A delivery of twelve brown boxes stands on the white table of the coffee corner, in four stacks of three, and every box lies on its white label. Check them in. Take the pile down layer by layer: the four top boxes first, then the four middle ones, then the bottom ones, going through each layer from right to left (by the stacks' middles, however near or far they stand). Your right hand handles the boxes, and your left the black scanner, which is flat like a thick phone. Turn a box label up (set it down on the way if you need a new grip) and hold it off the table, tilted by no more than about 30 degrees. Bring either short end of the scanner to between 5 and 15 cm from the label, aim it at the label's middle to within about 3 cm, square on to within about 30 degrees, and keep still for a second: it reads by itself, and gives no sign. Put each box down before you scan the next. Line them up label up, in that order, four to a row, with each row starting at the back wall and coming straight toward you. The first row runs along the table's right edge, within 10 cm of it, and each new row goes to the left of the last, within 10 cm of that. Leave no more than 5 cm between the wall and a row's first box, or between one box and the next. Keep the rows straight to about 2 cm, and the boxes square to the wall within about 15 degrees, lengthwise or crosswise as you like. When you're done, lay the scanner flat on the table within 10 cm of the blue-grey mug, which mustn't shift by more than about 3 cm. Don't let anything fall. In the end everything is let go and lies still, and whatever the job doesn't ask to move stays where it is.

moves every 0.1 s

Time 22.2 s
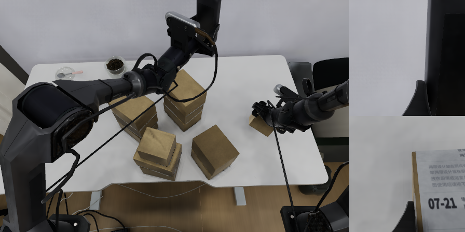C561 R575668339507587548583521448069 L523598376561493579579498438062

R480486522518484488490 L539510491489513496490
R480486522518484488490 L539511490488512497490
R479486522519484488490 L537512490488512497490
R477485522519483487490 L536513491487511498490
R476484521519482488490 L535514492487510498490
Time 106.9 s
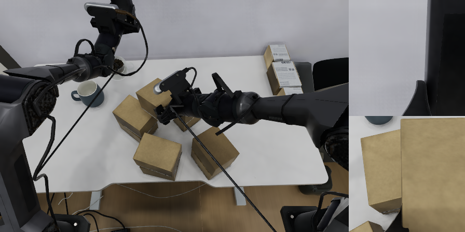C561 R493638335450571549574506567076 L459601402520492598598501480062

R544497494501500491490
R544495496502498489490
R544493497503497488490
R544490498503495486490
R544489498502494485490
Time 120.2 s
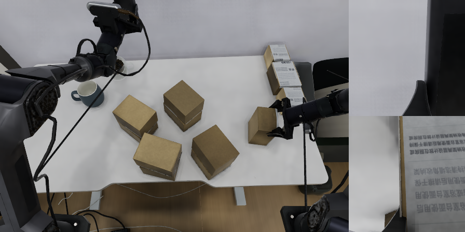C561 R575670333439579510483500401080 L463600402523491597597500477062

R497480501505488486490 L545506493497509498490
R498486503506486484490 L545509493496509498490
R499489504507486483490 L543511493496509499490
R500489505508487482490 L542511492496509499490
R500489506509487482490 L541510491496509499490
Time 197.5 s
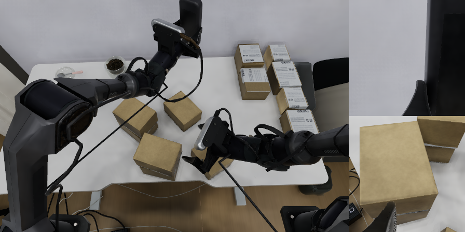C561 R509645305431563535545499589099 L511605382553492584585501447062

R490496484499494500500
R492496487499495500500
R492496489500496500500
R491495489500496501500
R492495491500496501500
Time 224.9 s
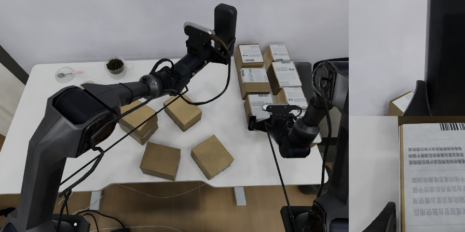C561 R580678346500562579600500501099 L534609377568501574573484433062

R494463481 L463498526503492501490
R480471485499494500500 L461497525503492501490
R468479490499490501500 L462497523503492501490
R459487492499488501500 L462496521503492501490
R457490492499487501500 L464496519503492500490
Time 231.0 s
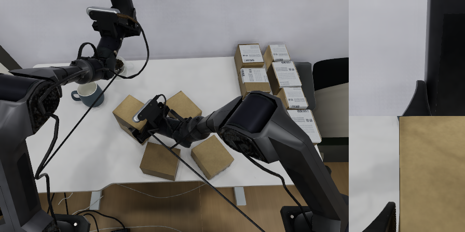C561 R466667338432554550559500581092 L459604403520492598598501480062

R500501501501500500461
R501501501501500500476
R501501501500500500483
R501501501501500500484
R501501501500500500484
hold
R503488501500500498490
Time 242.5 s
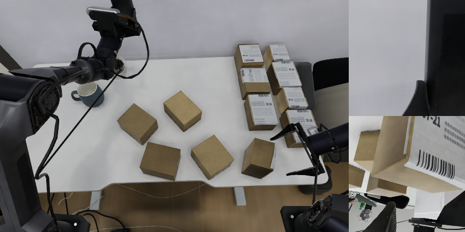C561 R574655298422562489525514404099 L459604402520492598598501480062

R504500504493527506500
R504500504493527505500
R505501504493526505500
R505501505493526505500
R506500505493526506500
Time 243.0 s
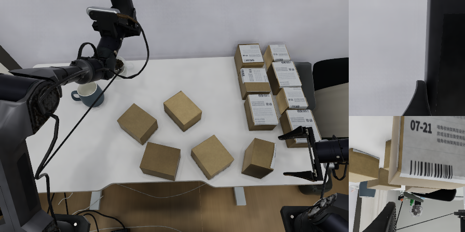C561 R575655299418557511491506401099 L459604402520492598598501480062

R506500504493527506500
R504501503495519504500
R502502503497511503500
R501502503498505502500
R501501502499504501500
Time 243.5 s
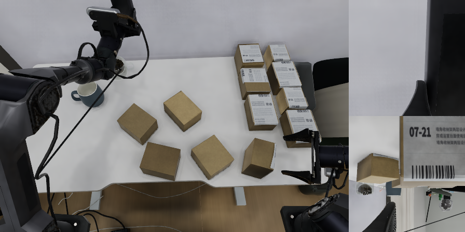C561 R576655300419555522474501403099 L459604402520492598598501480062

R501501502499503501500
R501501502499503501500
hold
hold
hold
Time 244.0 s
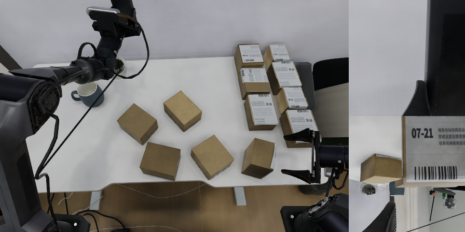C561 R577655300419554524472500404099 L459604402520492598598501480062

hold
hold
R493509502
R487517503
R482523504
R481525505
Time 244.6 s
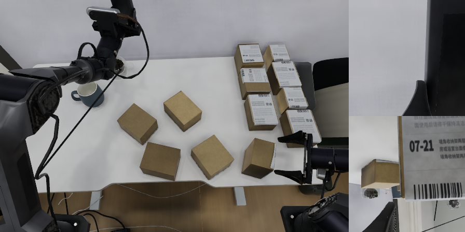C561 R573660301419554525469497405099 L459604402520492598598501480062

R481526506
R482526506
R482525507
R482524507
R488516504
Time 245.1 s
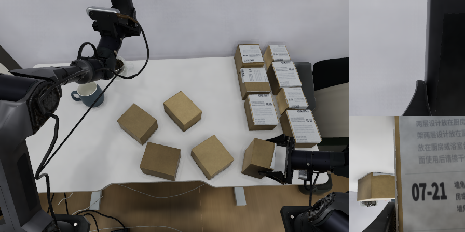C561 R565671303419554524469497405099 L459604402520492598598501480062

R494508503
R498502501502498499461
R499500500502498500461
R499500500502498500476
R498500500502498500481
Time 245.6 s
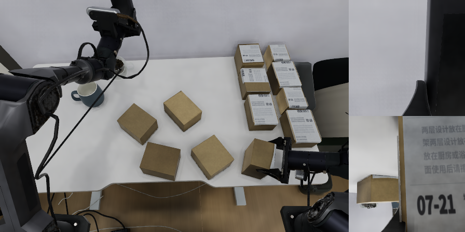C561 R565672303420554525469498405080 L459604402520492598598501480062

R499500500501498500481
R499500500501498500481
R499489500502497498490 L513500497500504499490
R500477500502495496490 L527500494499507498490
R499477501503489492490 L537499491498509497490
R498482500503486490490 L542499490498510496490
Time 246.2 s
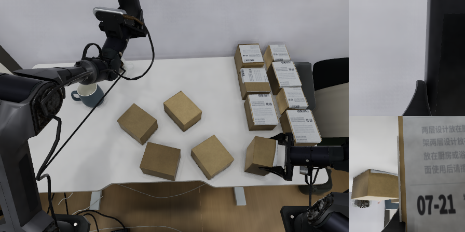C561 R565667304422559520478504403080 L467604401526492596596499474062

R497489500504483487490 L542499489497510496490
R500492502505483485490 L540499490497510496490
R502492505506483484490 L539498489497510496490
R503492507506483484490 L539497489497509496490
R504492508506483484490 L539497488497509496490
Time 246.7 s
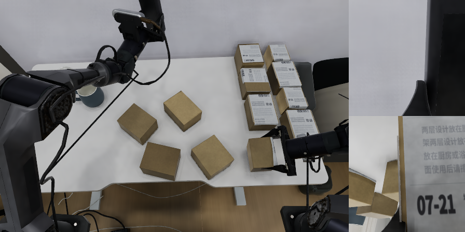C561 R564665303431572506505513401080 L483605396539493592592493461062

R504493508506484483490 L539497487497509497490
R504493509507484483490 L538497486497509497490
R504492509507484483490 L537498486496510497490
R504492510508484483490 L537497485496509497490
R505492510508484482490 L537497484496509496490
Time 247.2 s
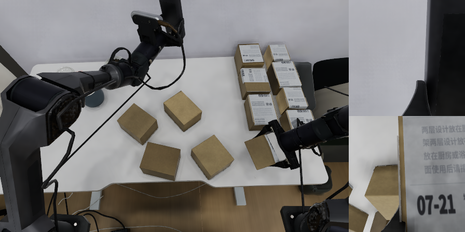C561 R564663304449586497534517408080 L499605390550495586586488450062

R505493510509484482490 L537497483496509497490
R506493511510485483490 L536496482496509497490
R506493512511485483490 L535496481496509497490
R506492513512485483490 L535496481496509497490
R506492514513485484490 L535495480497509497490
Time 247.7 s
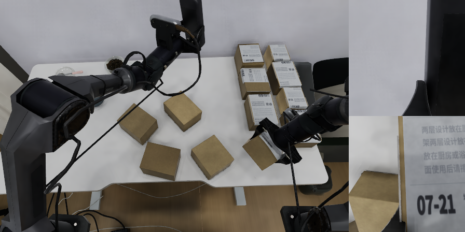C561 R565662306469595497560517422080 L514605382561497580578483440062

R506492514514485484490 L534495479497509497490
R505493513515485485490 L533496478496508497490
R505493512516485486490 L533497478496508498490
R505493511517485488490 L533496478496508498490
R504493512518484489490 L532495477496509498490
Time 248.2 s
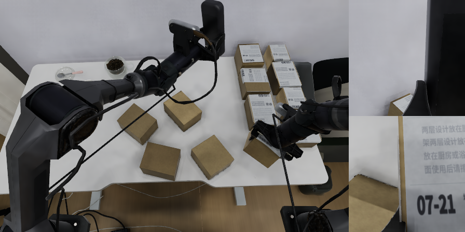C561 R566661308486599509580517442080 L528604373570499572570478432062

R503493512519484490490 L531495476496509498490
R501492513519483490490 L531496475496508498490
R501492513520482490490 L530496474496508498490
R501492514520483490490 L530496474496508498490
R501492514520483490490 L529496473495508499490
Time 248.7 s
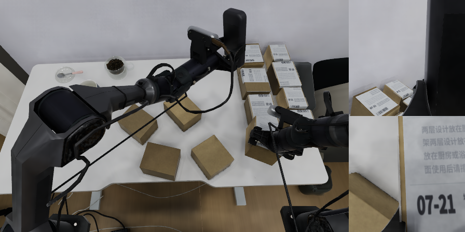C561 R566661309493596526593515467080 L541604362578500563560473425062

R501491515520483490490 L529496473495508499490
R501491516520483489490 L528496473495508499490
R500492517520483488490 L527495472496508499490
R500492515516489492490 L518495482497505499490
R501494515514491492490 L516496483497504499490
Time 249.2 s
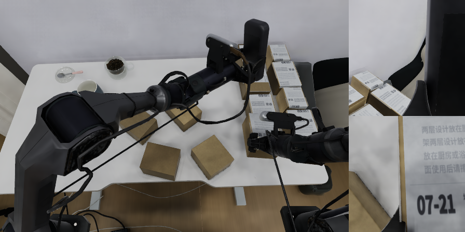C561 R566661312497590544600506493080 L552604351584503554552468421062

R501495514513492493490 L514495485497504499490
R501496513513492492490 L515495484497504499490
R501494512510495495490 L511495489498503499490
R500493510508498497490 L509495491
R500494509506500499490 L508496492499502500490
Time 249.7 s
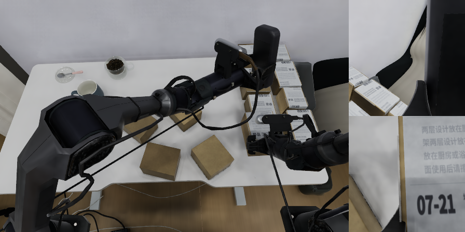C561 R566661314499586551600499503080 L557604345587503549547466419062

R501494508505501500490 L507496493
R501494508504502501490 L507496493498502500490
R501494507504502501490 L506496494
R501494506504501501490 L506495494
R500495506503501501490 L506495494499501499490
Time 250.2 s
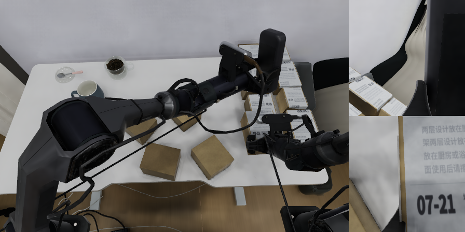C561 R566661315500585553600499503080 L559605342588504547545465418062

R500496504 L505494495
R500498502 L503494498
R500498501 L502494501
L501494502
L500494502
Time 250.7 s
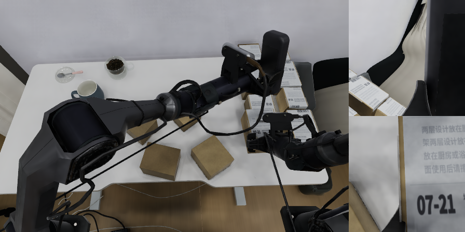C561 R566660315499584554600499502080 L560604341589504546544465417062

L500495502
L500496502
L500496502
L500497501
hold
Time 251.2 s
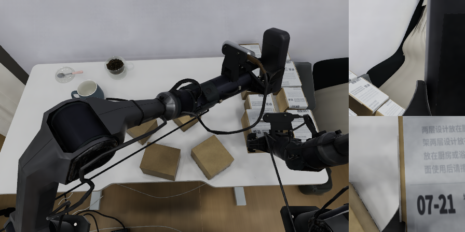C561 R566660315500584554600499502080 L560603341588504546545464418062

hold
hold
hold
hold
hold
hold
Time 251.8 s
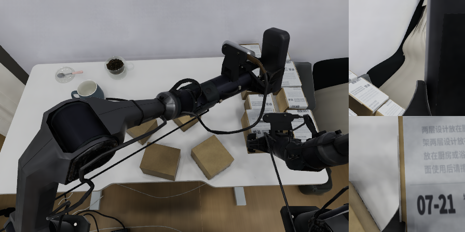C561 R566660315499584554600499502080 L560603341588504547545464418062

hold
hold
hold
hold
hold
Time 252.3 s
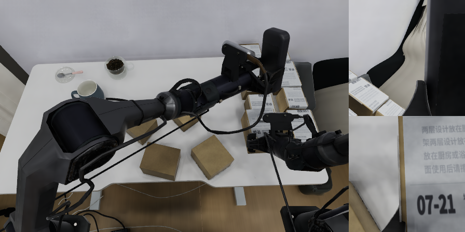C561 R566660315499584554600499502080 L560603341588504547545464418062

hold
hold
R509500492496499497490 L492501511502498500490
R519500482492499495490 L483501522504495501490
R525505476491499495490 L476501531506492501490
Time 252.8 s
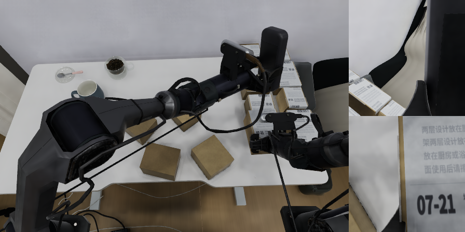C561 R570659313501586551600497503080 L559603344587504548546465419062

R528510472491500496490 L470501536507490501490
R527519482495500497490 L468502536507490501490
R525524493499499496490 L469503534507490501490
R518531503504499499490 L469502532508490501490
R513534507507499502490 L469502531508490502490
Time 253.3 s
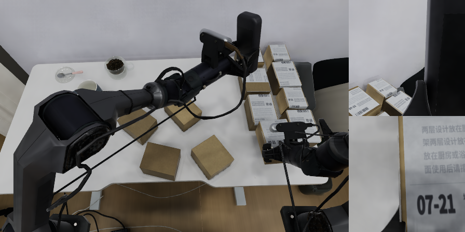C561 R581668309505588548600492503080 L546602358580500560558473423062

R504534507508500506490 L467503530508490502490
R498532507508500508490 L466505530507490503490
R496526506506501506490 L468505527506490503490
R498519507504501503490 L471505524506491503490
R499514507 L476504519505493502490
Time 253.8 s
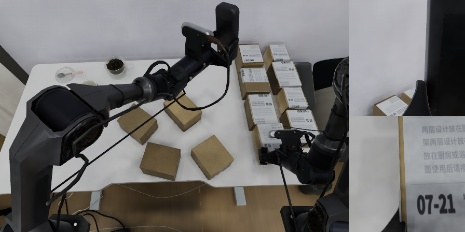C561 R581680312500584554600499502080 L534603368572497570568480429062

R500509504 L484504512504496502490
R500506502 L486505510503496502490
R500505501 L487505508503496502490
R500505501 L487506508503496502490
R500504500 L487505508502497502490
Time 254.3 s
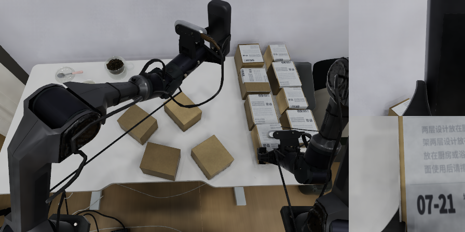C561 R581682313499584554600499502080 L530602371568496573572484432062

R500504500 L487505508502497501490
R499504500 L488505508502497501490
R500504501 L489504507502497502490
R500503501 L490505506502497502490
R500502500 L492505505
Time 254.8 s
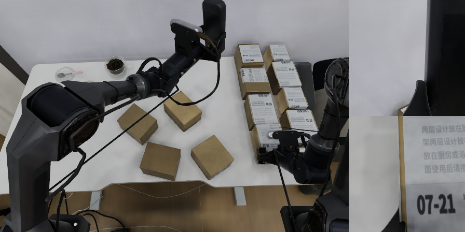C561 R581683313499584554600499502080 L527602374566496575574485434062

R499502500 L494505503
R499502499 L495505502
L496505502
L496504502
L496504502
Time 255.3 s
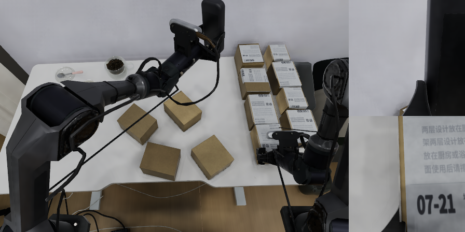C561 R580684313499584554600500502080 L526603374566495575574486434062

L497504501
L498504501
L499503500
L500503500
L500502500
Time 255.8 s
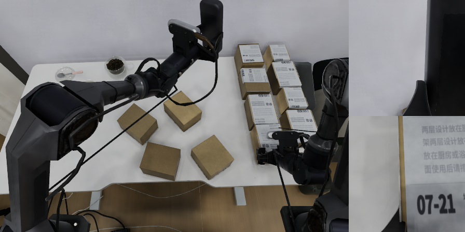C561 R581684313500584554600499502080 L525603374565495576575487435062

hold
L500502500
L500502500
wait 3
R500500500500500500521
R500500500500500500521
R500500500500500500515
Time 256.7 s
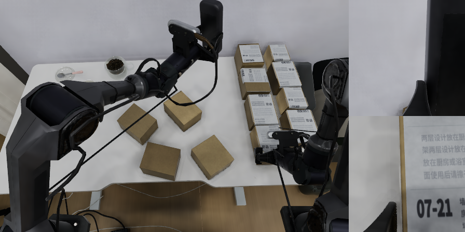C561 R581683313500583555600499502099 L525603374565495576575487435062

hold
hold
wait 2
R500488495 L489500508502497501490
R500475491 L478501516504494502490
R500466487 L469501521505491503490
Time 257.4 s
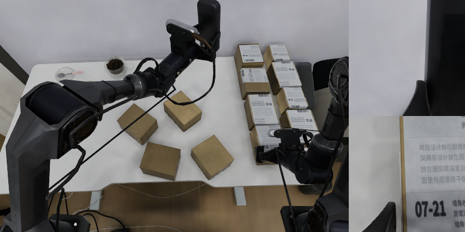C561 R581678313500583556600499502099 L522603376563494577576489436062

R499463484 L463502524505489504490
R487470486497495500500 L462501523505488504490
R475477488496490500500 L463501521505488504490
R464486489495486500500 L464501519505489504490
R461490489495486500500 L464501518505489504490
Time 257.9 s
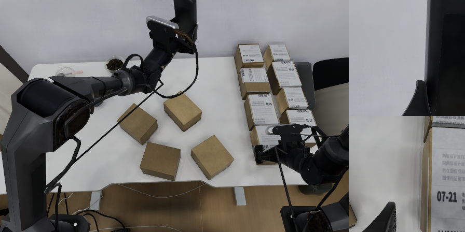C561 R572667310494584554599499513099 L506604385551492586586498449062

R461492488495487500500 L476501512503493503490
R461492490496488500500 L488500506501496502490
R462492490498488500500 L497500502
R461491492499488501500
R461491494501488501500
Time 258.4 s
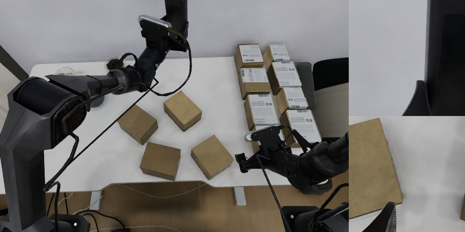C561 R556664305484586548595499532099 L501604388547491588588501453062

R460492494502488501500
R473494496502493501500
R476495496503493501500
R477496495503492501500 L502500499
R475495496503491501500
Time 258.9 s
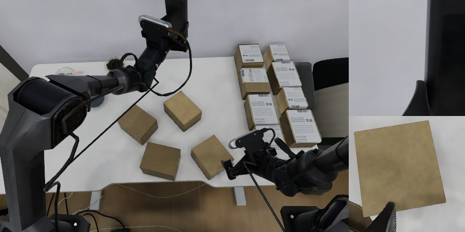C561 R545662301477585547590500543099 L501604388547492588588501453062

R482496499503494501500
R485496499504495501500
R487496498504495501500
R488496497504495501500
R490498496503495500500
